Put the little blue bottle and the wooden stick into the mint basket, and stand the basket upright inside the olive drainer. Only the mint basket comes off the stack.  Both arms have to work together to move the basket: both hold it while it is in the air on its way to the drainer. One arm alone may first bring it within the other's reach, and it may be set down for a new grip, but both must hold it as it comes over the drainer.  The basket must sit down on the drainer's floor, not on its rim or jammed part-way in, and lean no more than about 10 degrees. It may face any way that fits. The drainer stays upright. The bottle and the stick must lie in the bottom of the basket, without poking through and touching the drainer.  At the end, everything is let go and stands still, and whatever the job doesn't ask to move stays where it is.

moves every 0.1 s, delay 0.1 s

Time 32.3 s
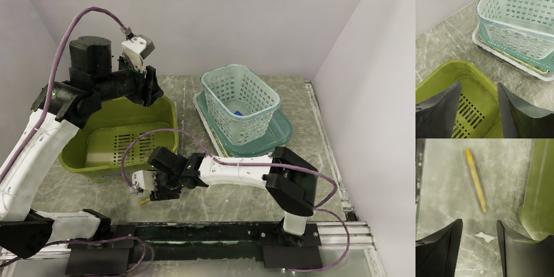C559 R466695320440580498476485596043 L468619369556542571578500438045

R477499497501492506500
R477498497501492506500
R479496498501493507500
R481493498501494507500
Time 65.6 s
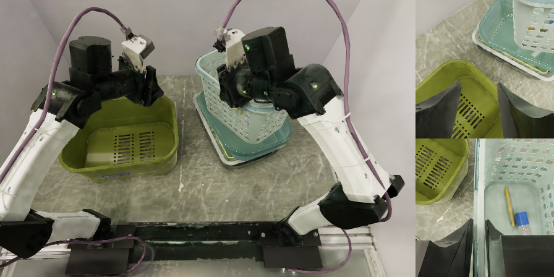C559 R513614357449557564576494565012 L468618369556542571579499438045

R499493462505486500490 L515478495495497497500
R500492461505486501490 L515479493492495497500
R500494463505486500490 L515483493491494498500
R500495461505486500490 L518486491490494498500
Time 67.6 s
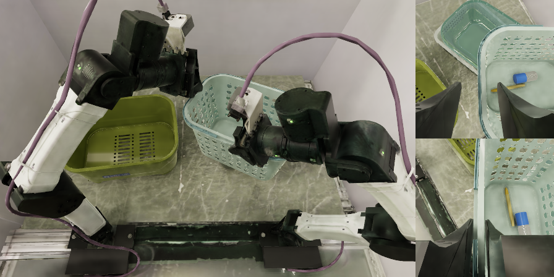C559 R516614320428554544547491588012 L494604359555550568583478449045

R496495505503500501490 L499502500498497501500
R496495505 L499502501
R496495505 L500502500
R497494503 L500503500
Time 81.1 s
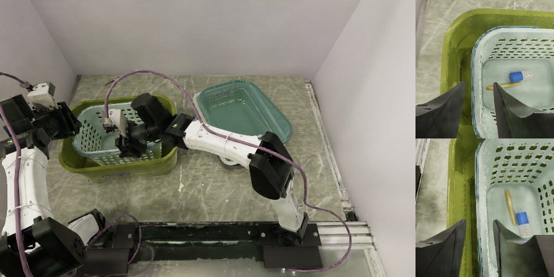C559 R435660341410544493489495599034 L396653362497554584599487511035

R524441491 L506469494495501497500
R524450492 L506478493495501497500
R518467495 L506492494495501497500
R512481498 L506500495496501498500
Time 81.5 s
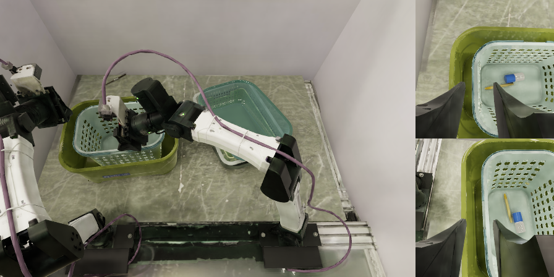C559 R440645339410543493489494599034 L396639362497554584599487511035

R507488500 L505504497497501498500
R505489501 L504504498
R503487501 L503502500
R502486502 L503501501
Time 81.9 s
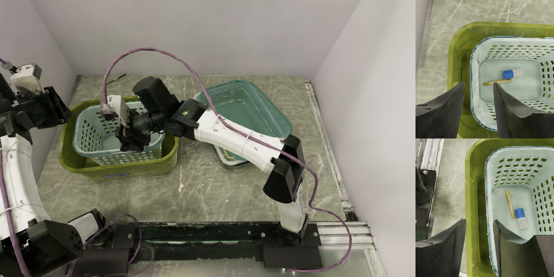C559 R441645338411545492489496599034 L397640361498557582598486512035

R502486502 L502501501
R502488502 L502500501
R501492501
R500497500
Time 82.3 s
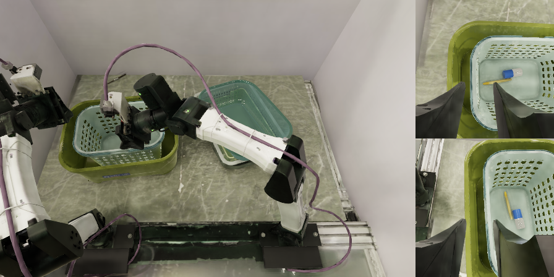C559 R442642338410543493490494599034 L397640361498557582598486512035

hold
R499504499
R499503499
R499504499
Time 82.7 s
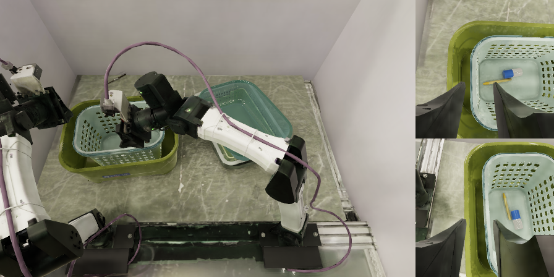C559 R442640338410543494490494599034 L397640361498557582598486512035

R499503499
R499503499
R499503500
R499503500
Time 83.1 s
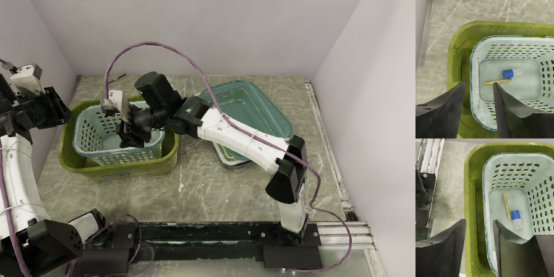C559 R442640338410543494490494599034 L397640361498557582598486512035

R499503500
R499503500
R500503501
R500503501
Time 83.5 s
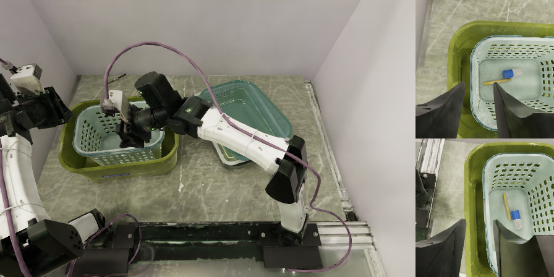C559 R442640338410543493490494599034 L397640361498557582598486512035

R499503500
R499503500
R499503500
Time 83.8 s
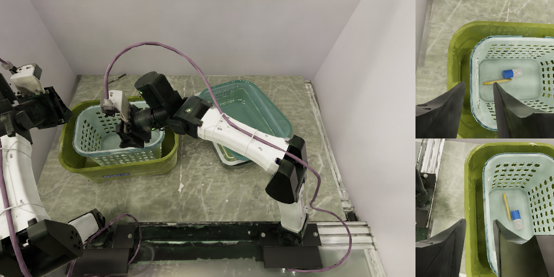C559 R442640338410543493490494599034 L397640361498557582598486512035

R500503501
R500503501
R499503500
R499503500
done
